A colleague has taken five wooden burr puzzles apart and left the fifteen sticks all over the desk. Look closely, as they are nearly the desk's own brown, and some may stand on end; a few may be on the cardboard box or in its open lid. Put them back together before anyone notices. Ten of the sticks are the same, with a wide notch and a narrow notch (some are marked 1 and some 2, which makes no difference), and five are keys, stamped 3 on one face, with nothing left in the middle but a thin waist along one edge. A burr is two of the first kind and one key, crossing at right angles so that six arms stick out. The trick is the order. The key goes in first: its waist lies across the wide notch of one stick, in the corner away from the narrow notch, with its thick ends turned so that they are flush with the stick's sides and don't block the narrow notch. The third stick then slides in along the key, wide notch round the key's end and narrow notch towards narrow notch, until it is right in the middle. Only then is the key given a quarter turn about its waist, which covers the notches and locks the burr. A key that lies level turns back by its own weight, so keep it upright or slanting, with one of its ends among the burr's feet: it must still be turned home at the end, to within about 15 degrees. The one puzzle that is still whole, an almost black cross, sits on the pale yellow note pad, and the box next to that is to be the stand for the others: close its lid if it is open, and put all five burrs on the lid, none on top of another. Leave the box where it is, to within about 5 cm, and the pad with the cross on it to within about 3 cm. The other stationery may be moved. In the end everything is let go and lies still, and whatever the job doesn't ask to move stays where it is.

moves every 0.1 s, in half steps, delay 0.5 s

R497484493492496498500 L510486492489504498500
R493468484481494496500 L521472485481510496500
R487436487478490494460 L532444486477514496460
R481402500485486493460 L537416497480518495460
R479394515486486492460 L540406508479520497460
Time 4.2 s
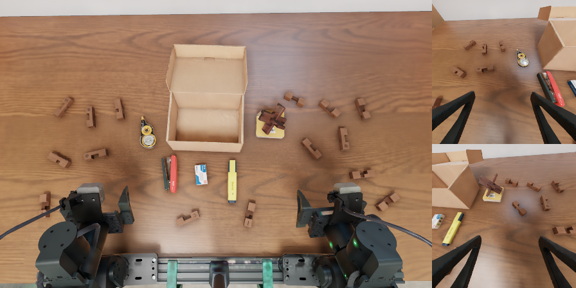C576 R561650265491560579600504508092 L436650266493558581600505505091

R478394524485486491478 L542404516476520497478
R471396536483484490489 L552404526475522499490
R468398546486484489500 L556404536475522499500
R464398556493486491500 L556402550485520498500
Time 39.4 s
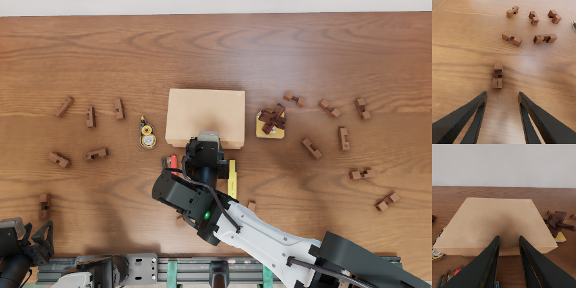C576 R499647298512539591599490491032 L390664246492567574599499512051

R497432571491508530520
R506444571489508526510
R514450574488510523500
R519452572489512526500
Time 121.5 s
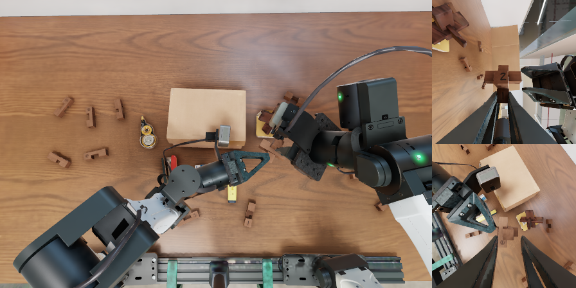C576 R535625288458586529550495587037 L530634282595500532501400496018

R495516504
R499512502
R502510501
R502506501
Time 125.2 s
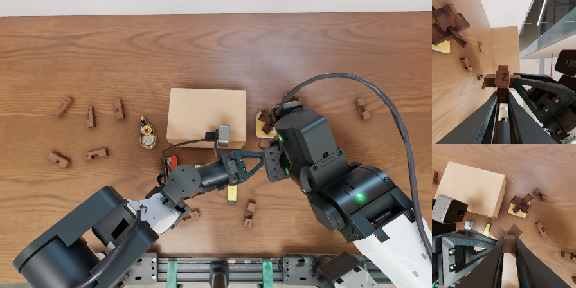C576 R533630288491586550598500519018 L530634282595500532501400497018

R512500500502556501490 L499500506
R510500499502556501490 L500500504
R507500500501552503490 L500500504
R505498499502550501490 L500500504
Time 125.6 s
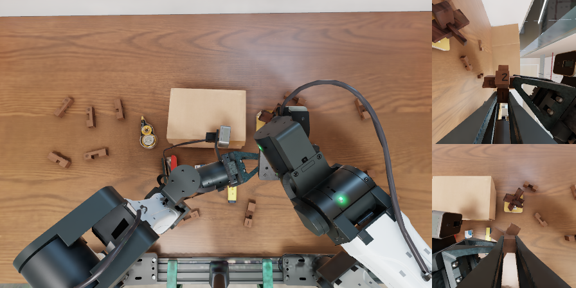C576 R533630287503586550600500493018 L530634281595500531501400497018

R501498503502540501490 L499500506
R494498506503530502490 L500500504
R493498508501520503490
R494498506501512503490
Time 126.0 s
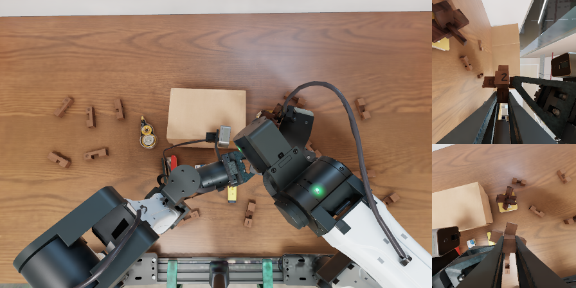C576 R533630287516586548595501468018 L530634281595500531501400497018

R495498504499506502490
R497498501
hold
R497498501
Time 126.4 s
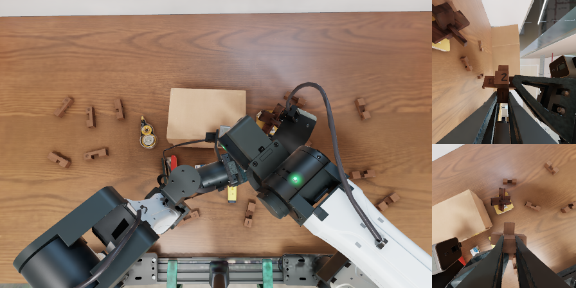C576 R533630287523586546588501453018 L530634282595500533501400497018

R497498501
R497498501
R497498501
R497498501
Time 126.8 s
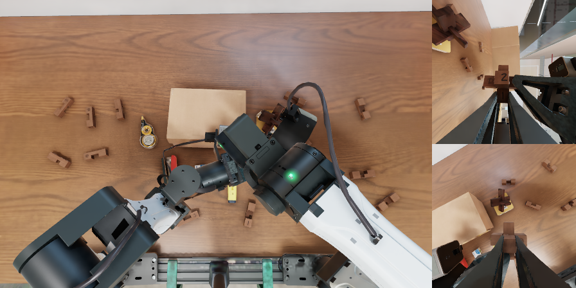C576 R533630287524586546587502451018 L530634282594500533501400497018

hold
hold
hold
hold
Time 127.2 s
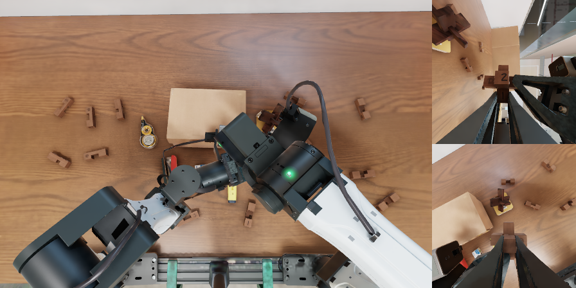C576 R533630287524586545587501450018 L530634282594500533501400497018

L500500500500500500519
L500500500500500500519
L500500500500500500515
L499504502
L498504503
L498504503
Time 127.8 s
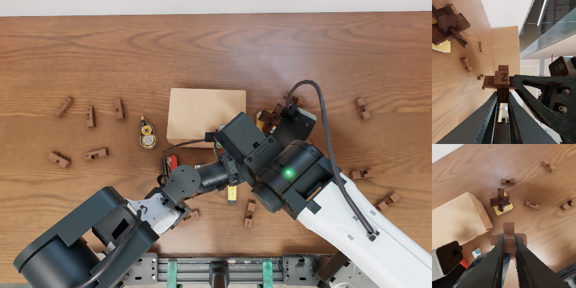C576 R533630287524586544587501450018 L530634282594500533501400497020

L509504489499502502500
L517504475499506502500
L529504456499512502500
R502496501 L532506447499516502500
R502486501500500496490 L527516451493508512500
R502476504499498495490 L518526459488498521500
R493466515501498498490 L502518473487492525540
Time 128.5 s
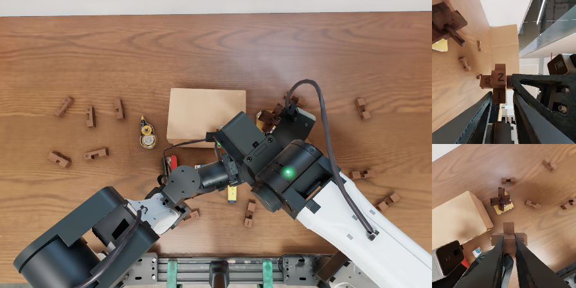C576 R532630287523587544587501451018 L531633280595499530500400496035

R487462525504496500490 L485512486490488524540
R483464532504494500490 L470514496491486527534
R481464535503492499490 L461520495489486531516
R478468540502492501490 L455526494488486532507
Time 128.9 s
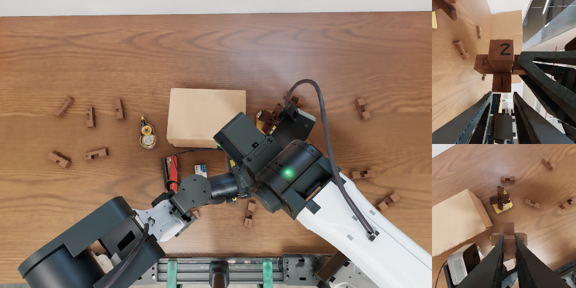C576 R533629286525587542587499451018 L537636271597506522506400501035

R476472544502490501490 L453526493488488532500
R476478548502490501490 L451530492488488535500
R478482552502490501490 L452530494489488533500
R479488558502490501490 L454522498492490533500
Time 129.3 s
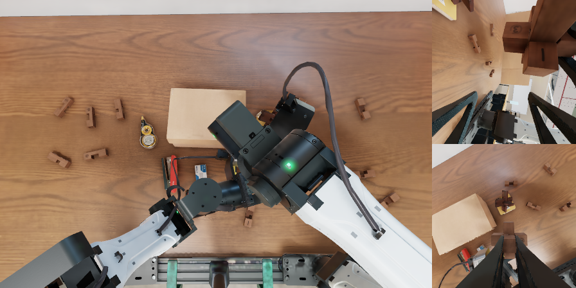C576 R529623290523587544588501453018 L534637269594524525522403510090

R477492561502490501490 L456520499492490533500
R475498564502490501490 L454518495494492534500
R474502566503490502490 L452520494494492534500
R477506565503490502490 L450518493493492535500
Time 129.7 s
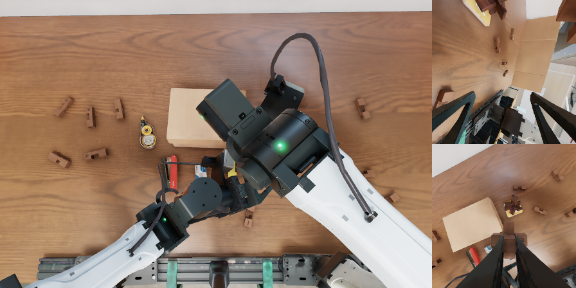C576 R524619296519587546591503458018 L526643265585546526541411521090

R480506565503488502490 L449518492493492535500
R480510565503490502490 L447516491493494535500
R481512563503490502490 L445514490493494535500
R483516562503490502490 L443514487493496535500
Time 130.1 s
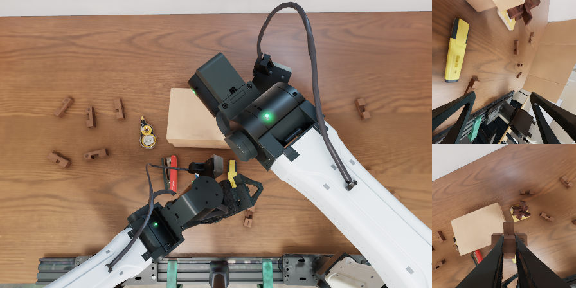C576 R519619305516587547592503462018 L518647262573564523558424529090

R486518562505492503490 L443512487494496536500
R493522550503494499490 L441510486493498538500
R502528536 L442508488493498538500
R505520526 L442508488493498538500
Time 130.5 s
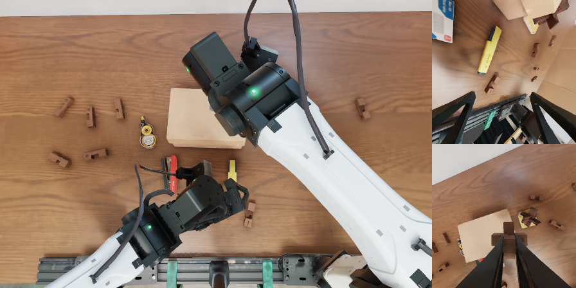C576 R515622314513586549594505467018 L509650258557580518572441537090

R508510519 L443510487493500538500
R511510513 L444514488492500540500
R509510512 L448516490491502539500
R510510511 L456520495492502537500
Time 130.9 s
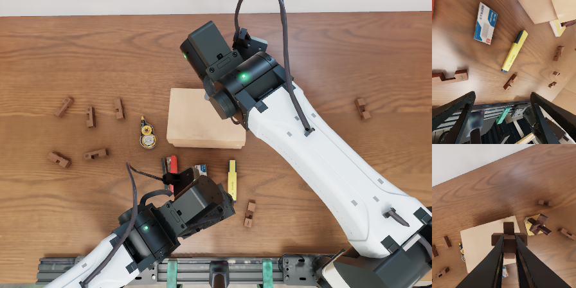C576 R512626320511586550595505470018 L499651254539591512582460541090

R510510511 L462524498493502535500
R509510508 L469532500494502529500
R505510503 L473534498496502523500
R502508501 L477530496498502520500
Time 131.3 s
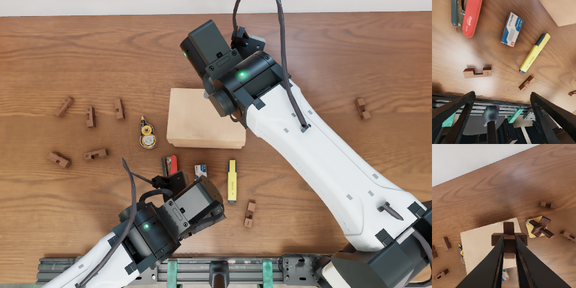C576 R512626321510585551595506471018 L491652251521597506588478543090

R501506498 L476530493497502517500
R501506498 L475530492497502517500
R501504498 L473532491494500517500
L471536490494500517500
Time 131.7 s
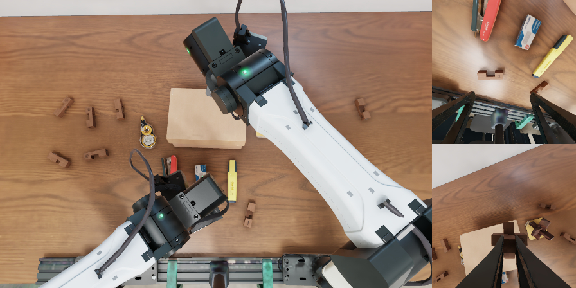C576 R513626323511585551595506470018 L487655251509600502590491543090

L471536490494500517500
L473530491496500514500
L471528490496500514500
L471524490496500514500
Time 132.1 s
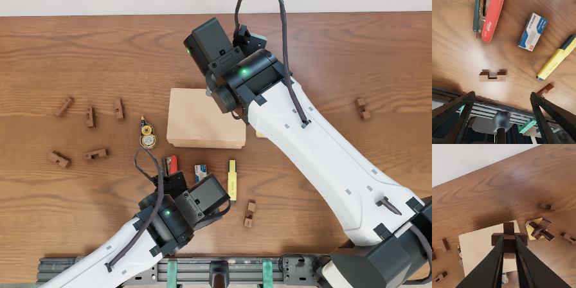C576 R513627323511585551595506470018 L487656251506600501591494542090

L471524490496500514500
L471524490496500514500
L471524490496500514500
L477520491497500512500
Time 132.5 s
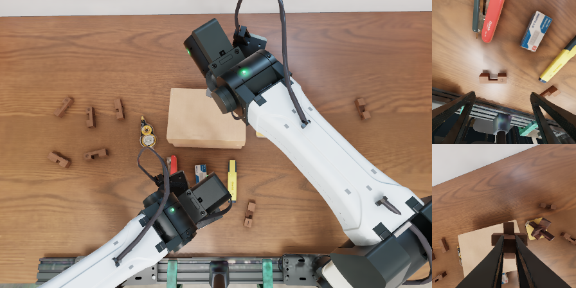C576 R513627323511586551595505470018 L487658251505600500591495542090

L487510494499500506500
L492504498
L497502498
hold
hold
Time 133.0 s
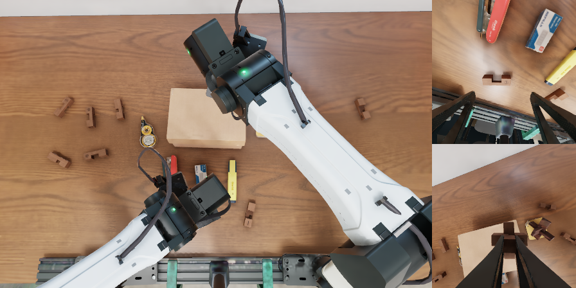C576 R513627323511586551595505470018 L484660250501600499591500542090

hold
R501518503495500497490
R499532506493500496490
R499540509491500495490
